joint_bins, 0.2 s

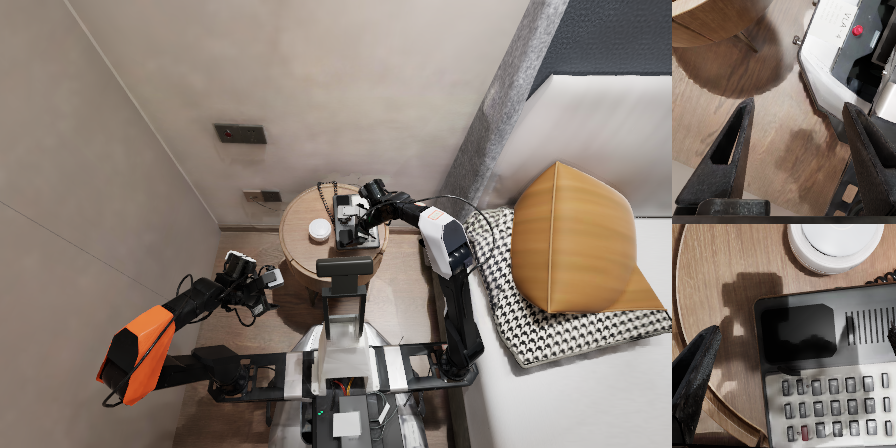R joints 32 116 -103 38 21 -51, 381 -37 238, 12 60 -79, 99 -10 8, 100. L joints -32 65 -43 32 -12 37, 168 198 248, 17 -47 -87, -94 -34 0, 55. Camera -99 28 1119, 50 -3 -87, -6 -100 0

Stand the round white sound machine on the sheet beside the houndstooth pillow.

130 139 106 133 130 137 255 128 128 128 128 128 128 140
